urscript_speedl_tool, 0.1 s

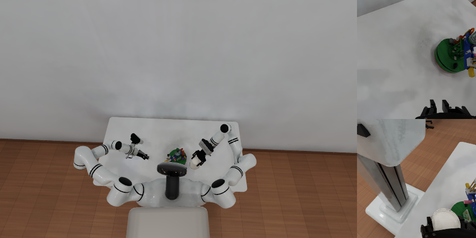R 132 1221 388, -50 79 -36, -58 1 82, 54. L -217 1322 454, 45 89 9, 67 -26 -69, 17. Camera 1473, 1 86 50, 100 -1 0

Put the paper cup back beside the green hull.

speedl(in_tool([-0.107, -0.032, 0.075, 0.00, 0.00, 0.00]), a=5) # right
rq_move(38) # right
speedl(in_tool([0.000, 0.000, 0.000, 0.00, 0.00, 0.00]), a=5) # left
rq_move(186) # left
